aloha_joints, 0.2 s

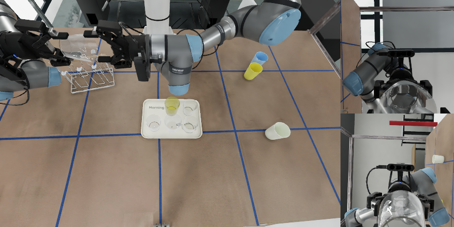R joints 55 -70 83 45 126 133, 440 -250 391, 1 100 0, 0 0 -100, 65. L joints -33 -152 -58 -201 -112 -113, 446 -195 391, -1 -100 0, 1 0 100, 88. Camera 807 4 704, -41 7 -91, 6 100 5
[-0.572, -2.656, -1.012, -3.504, -1.959, -1.978, 1.00, 0.962, -1.221, 1.445, 0.792, 2.193, 2.323, 0.74]

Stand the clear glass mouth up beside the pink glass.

[-0.569, -2.663, -1.004, -3.505, -1.958, -1.975, 1.00, 0.957, -1.218, 1.446, 0.785, 2.189, 2.318, 0.28]
